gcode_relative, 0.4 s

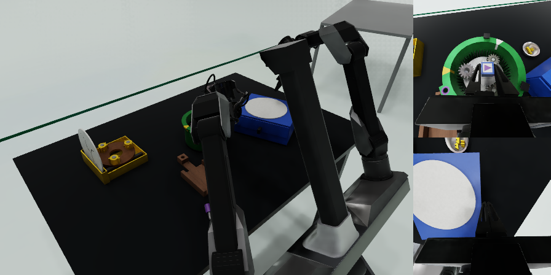R 427 -372 137, 40 12 -91, 36 -93 4, 0. L 482 -28 116, 83 -15 -54, -19 -98 -2, 24. Camera -218 593 694, 61 -53 -59, -66 -75 0

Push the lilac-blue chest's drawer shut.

T1 G91 G1 X-0.3 Y-0.2 Z-5.4
T2 G91 G1 X-0.3 Y-0.3 Z-0.7 A0.0 B0.0 C0.0 S0.0
